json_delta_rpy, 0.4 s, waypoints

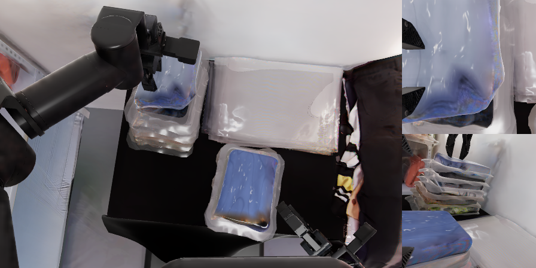R 207 -170 194, 72 62 -31, -4 -41 -91, 103. L 517 195 235, -1 0 -100, -99 11 1, 50. Camera 169 37 1044, 24 2 -97, 8 -100 0

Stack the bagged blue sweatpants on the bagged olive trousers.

{"right": {"position": {"x": -17.0, "y": -27.0, "z": 58.8}, "rotation": {"roll": -0.3, "pitch": 0.6, "yaw": 0.3}}, "left": {"position": {"x": 0.0, "y": 0.0, "z": 0.1}, "rotation": {"roll": 0.0, "pitch": 0.1, "yaw": 0.0}, "grip": 0.48}}
